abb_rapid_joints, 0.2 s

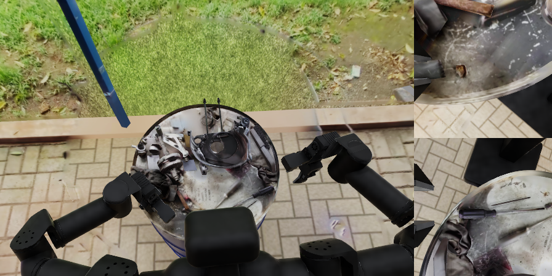R joints -31 -78 38 -119 -6 16 83, 356 -302 149, -10 29 -95, 95 32 0, 38. L joints -52 67 -79 -126 -24 9 -77, 319 217 39, -3 -3 -100, -64 77 0, 20. Camera -31 24 1245, 46 -2 -89, -8 -100 -2
T_ROB_R: MoveAbsJ [-31.2,-78.0,38.0,-119.0,-6.1,15.9,83.1], vmax, fine, tool0;
T_ROB_R: g_MoveTo 37.9;
T_ROB_L: MoveAbsJ [-51.6,66.6,-78.9,-125.5,-24.3,8.8,-77.0], vmax, fine, tool0;
T_ROB_L: g_MoveTo 19.8;

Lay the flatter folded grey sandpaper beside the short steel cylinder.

T_ROB_R: g_MoveTo 38.0;
T_ROB_L: MoveAbsJ [-50.7,66.3,-79.6,-125.2,-25.9,9.6,-76.2], vmax, fine, tool0;
T_ROB_L: g_MoveTo 15.4;
